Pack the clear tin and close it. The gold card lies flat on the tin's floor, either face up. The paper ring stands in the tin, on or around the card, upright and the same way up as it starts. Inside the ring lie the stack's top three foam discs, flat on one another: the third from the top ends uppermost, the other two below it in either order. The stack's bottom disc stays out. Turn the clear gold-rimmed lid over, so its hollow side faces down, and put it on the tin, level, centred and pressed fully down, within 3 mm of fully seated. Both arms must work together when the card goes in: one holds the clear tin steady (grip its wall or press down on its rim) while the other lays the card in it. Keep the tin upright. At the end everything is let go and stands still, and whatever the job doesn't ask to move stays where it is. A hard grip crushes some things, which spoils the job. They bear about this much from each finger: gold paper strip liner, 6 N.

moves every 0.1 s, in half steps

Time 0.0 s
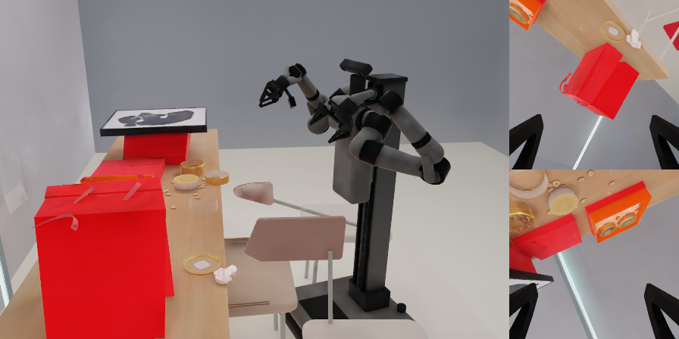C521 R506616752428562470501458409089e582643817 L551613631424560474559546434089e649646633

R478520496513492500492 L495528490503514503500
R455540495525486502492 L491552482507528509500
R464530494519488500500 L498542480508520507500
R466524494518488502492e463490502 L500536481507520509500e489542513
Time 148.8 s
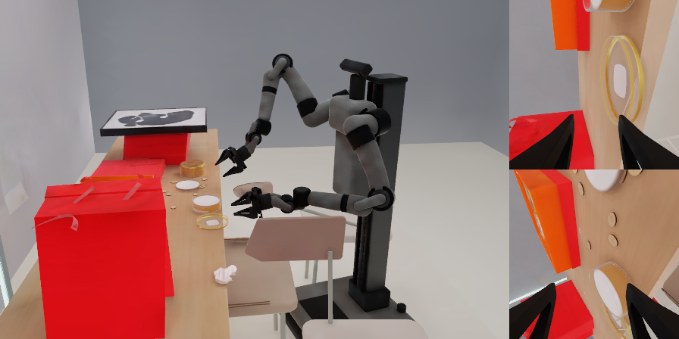C521 R463681729421547462549587504058e531581784 L479693658403521493521598503037e609673639

L502502494
hold
hold
hold
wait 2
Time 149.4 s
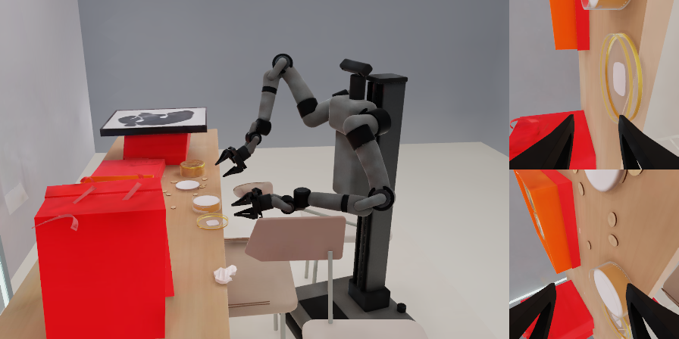C521 R463681729421547462549587504058e531581784 L479693657403521493521598502037e609673638

hold
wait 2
L499516497499500508500
L496532499498500518500
L495546496499498521500
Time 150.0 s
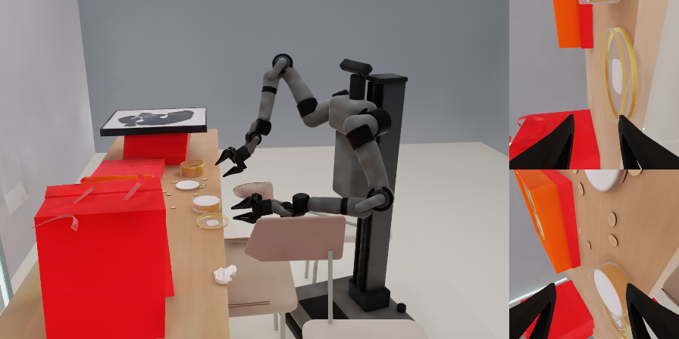C521 R463681729421547462549587504058e531581784 L479697656401513493513599499037e608675640

L497546503503500520500
L485530501502498518500
L475520500501498515500e476530551
L480504503500500511500e487526544
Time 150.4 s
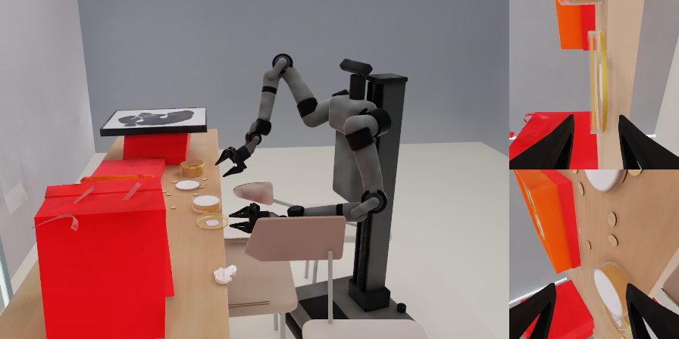C521 R463681729421547462549587504058e531581784 L475702655400502493502600499037e604679648

L486500504
L489508507
L493506502502500501495
L495494502501500503495e501512522
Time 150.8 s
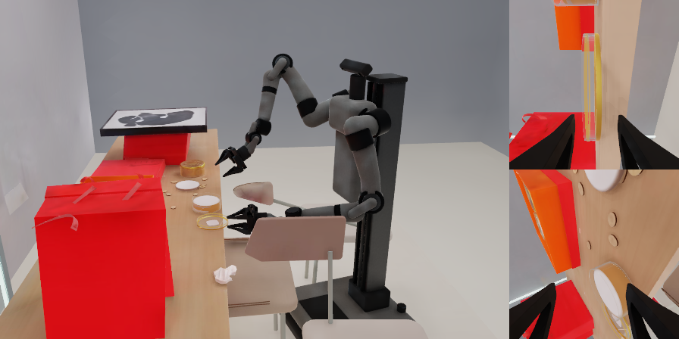C521 R463681729421547462549587504058e531581784 L474703656400501493501600499034e603681651

L496492501501500503490e505514523
L501500503503498499490
L502504507503500497490
L501498503503500499490
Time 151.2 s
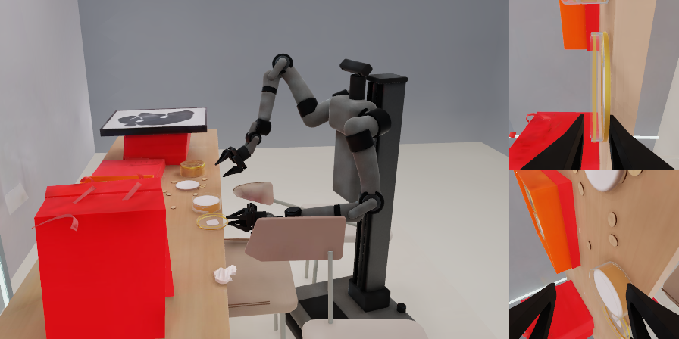C521 R463681729421547462549587504058e531581784 L473702656400500493500600499018e604682653

L501480503503500499490e512508515
L501462503501498498494e516510514
L502476501500498500495
L500494500500500500495
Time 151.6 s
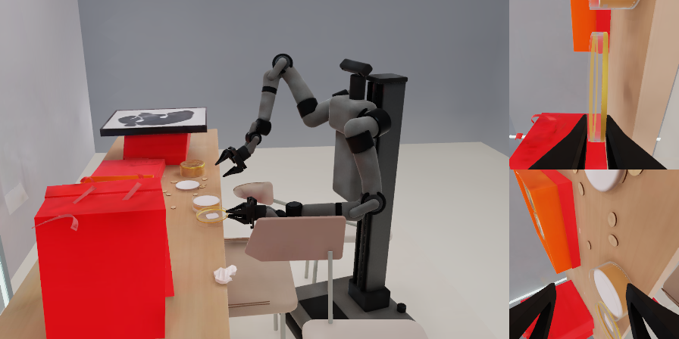C521 R463681729421547462549587504058e531581784 L473696657400500493500600500015e605683654

L501506496501498498495
L501504496500498500505
L501504496
L501504496
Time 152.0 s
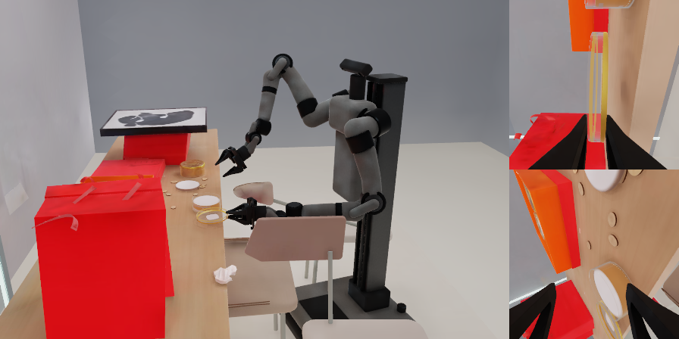C521 R463681729421547462549587504058e531581784 L473697657400500493500600499015e605683654

hold
hold
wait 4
L498464506485500499500
L498430512469500498500
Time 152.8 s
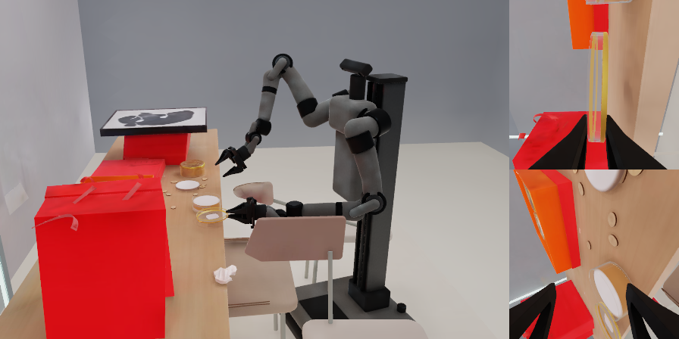C521 R463681729421547462549587504058e531581784 L473694657400501492501600493015e605683654

L493426525461502497500
L491448531461502497500
L493462533461502497500
L493462533461502497500
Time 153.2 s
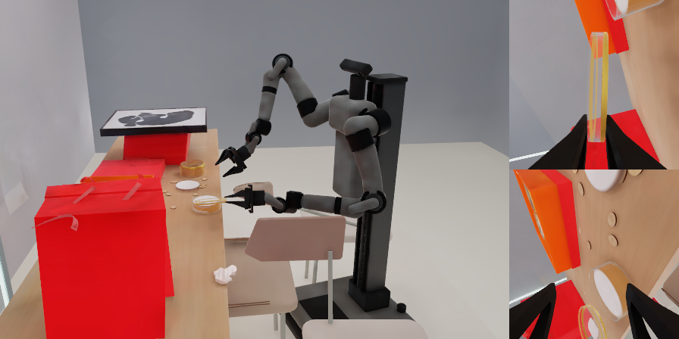C521 R463681729421547462549587504058e531581784 L472683663400501492504593465015e604679648

L494470517432500495500
L498486506401500493500e486460444
L499498496389500491500
L499506497389500489500
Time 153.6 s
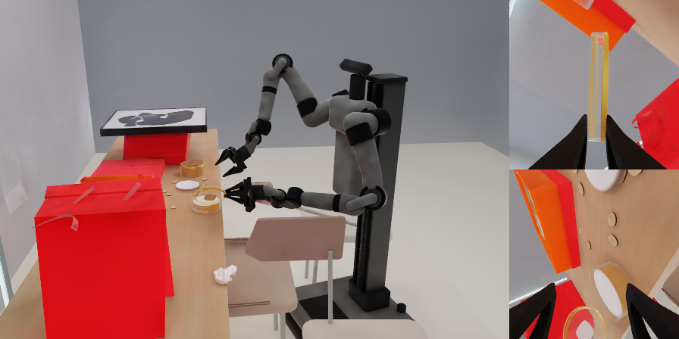C521 R463681729421547462549587504058e531581784 L471681666400501492507552415015e599669638

L500504500391502491500
L496484475375500494500e338208430
L491464452354498500500e334198497
L493458447337500500500e358222537
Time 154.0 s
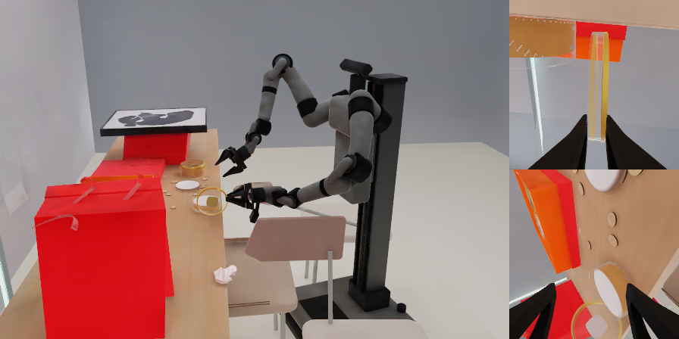C521 R463681729421547462549587504058e531581784 L473687671400507494506499400015e580637628

L491452446325502502500e383254567
L483442439320502505500e412294581
L471436469364504507500e439356578
L464442525430506505500
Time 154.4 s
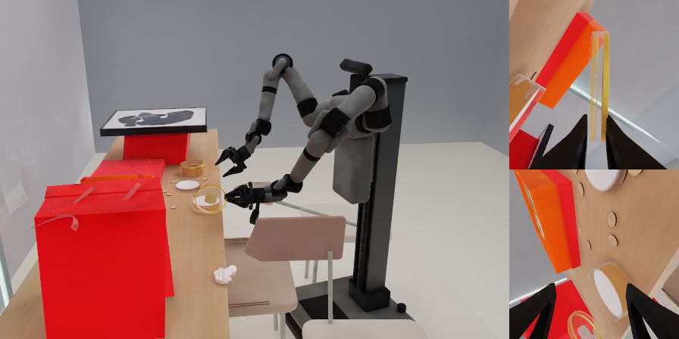C521 R463681729421547462549587504058e531581784 L470681665400502492503418443015e564606639

L476480562463506496500
L493508557467504491500
L493504544465502492500e469474557
L489498545465502492500e470472562
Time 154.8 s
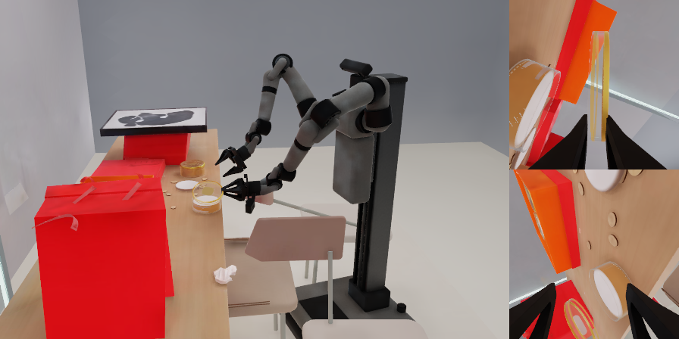C521 R463681729421547462549587504058e531581784 L468681677400506494496407464015e558602649

L485494550464504494500
L485494543466502494500
L489498524478500496500
L493502521482500496500
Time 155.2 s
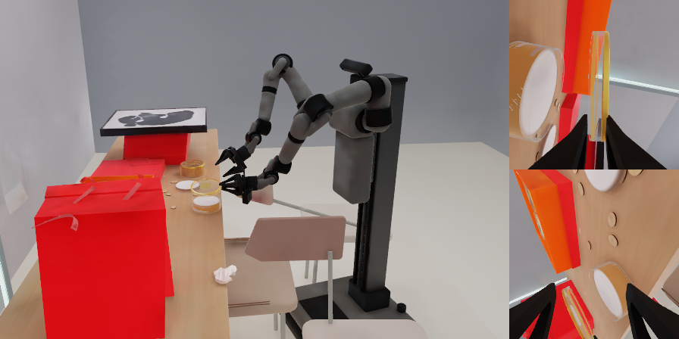C521 R463681729421547462549587504058e531581784 L466681686400508496493402483015e553599659

L492504516479500495500
L490502516479500495500
L495502515487500495500
L496506505492500493500
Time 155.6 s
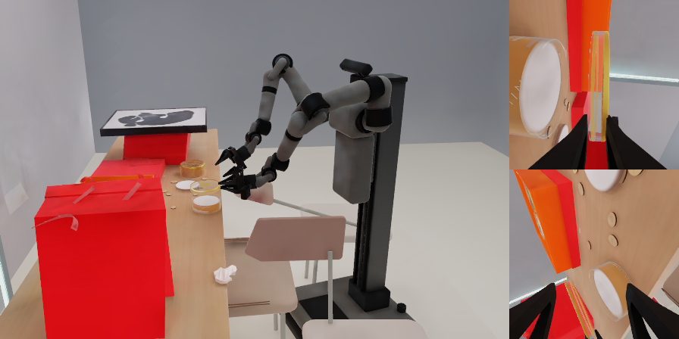C521 R463681729421547462549587504058e531581784 L465682690401511496490401494015e552599663

L496508501494500492500
L496506501494500494500
L497508501494500494500
L497510501494500492500
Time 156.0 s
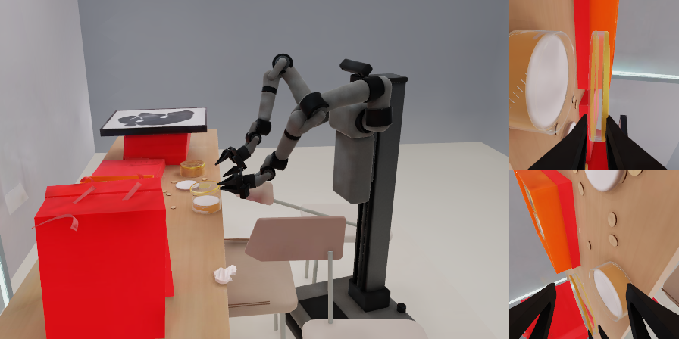C521 R463681729421547462549587504058e531581784 L464684692401515497485401497015e551599665

L496508499494498494500
L496502494
L498502493
L500502489
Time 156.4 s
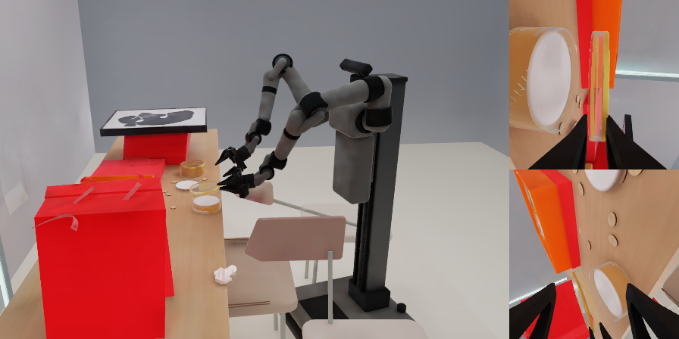C521 R463681729421547462549587504058e531581784 L464684693401516497484401499015e551599666

L500502489
L501502490
L501502490
L501502492
L499500496
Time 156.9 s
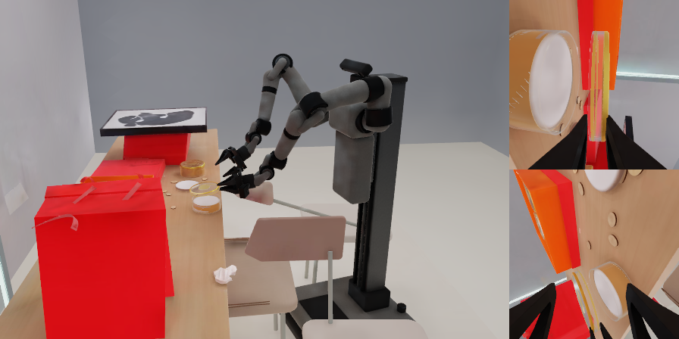C521 R463681729421547462549587504058e531581784 L464684692402517496483401499015e551599666

L499500496
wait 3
L499514497501500496500
L497526497501500492500
L500522500502502494500
L505524510
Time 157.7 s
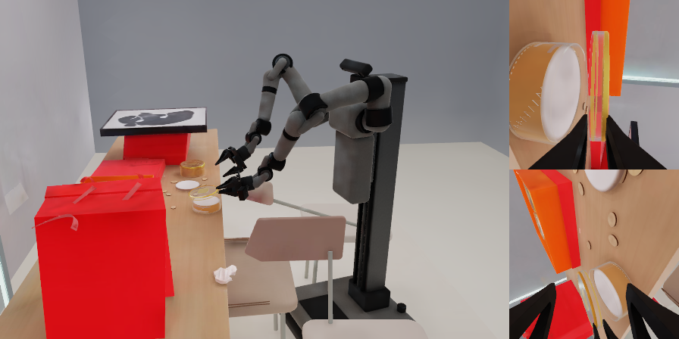C521 R463681729421547462549587504058e531581784 L463687690402520494480402499015e550600666

L502524511
L503518510
L507510511
L509506512
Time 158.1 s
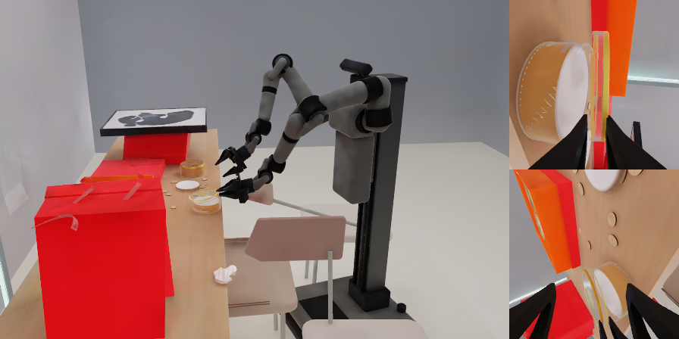C521 R463681729421547462549587504058e531581784 L463689690402521494479402499015e550602666

L515506512
L520506509
L514504507
L507500505
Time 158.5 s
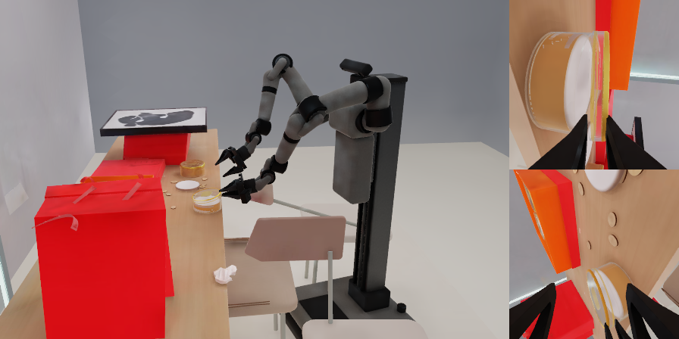C521 R463681729421547462549587504058e531581784 L466691692402522496478402499015e550602666

L506498502
L504496501499500502514
L502492501500500500507
L502494501
